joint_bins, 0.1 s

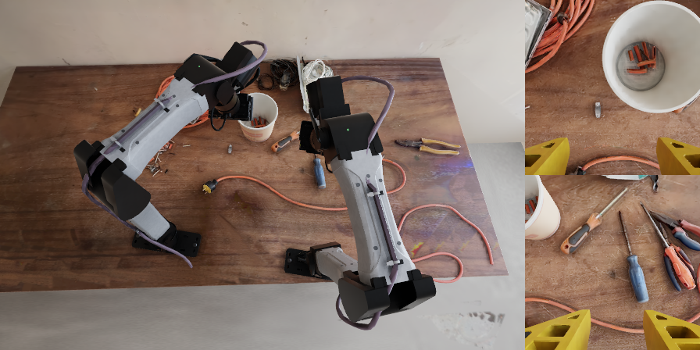R joints 20 74 82 -73 9 18, 276 -156 253, 45 -1 -89, 1 -100 1, 33. L joints -30 98 97 -70 -12 -32, 349 73 217, 39 3 -92, 9 -100 0, 56. Camera -46 -70 826, 35 5 -94, 16 -99 0

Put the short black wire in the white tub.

done
